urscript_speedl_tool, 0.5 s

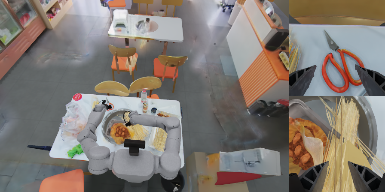R -80 1322 591, -14 97 22, 86 0 52, 33. L -356 1365 809, 2 76 64, 100 0 -4, 72. Camera 1407, 2 82 57, 100 -3 0

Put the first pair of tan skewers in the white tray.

speedl(in_tool([0.000, 0.000, 0.000, 0.00, 0.00, 0.00]), a=5) # right
rq_move(153) # right
speedl(in_tool([0.003, 0.000, -0.032, 0.00, 0.00, 0.00]), a=5) # left
rq_move(32) # left
